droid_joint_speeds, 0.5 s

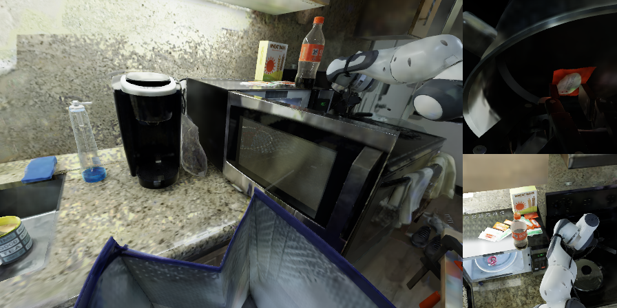R joints -16 62 -43 -52 55 125 -46, 727 -508 123, 42 -13 -90, 18 98 -5, 27. Camera 338 583 365, 61 -66 -43, -71 -70 7

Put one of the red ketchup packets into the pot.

[0.00, 0.02, 0.01, -0.01, 0.02, 0.03, -0.02, 0.50]
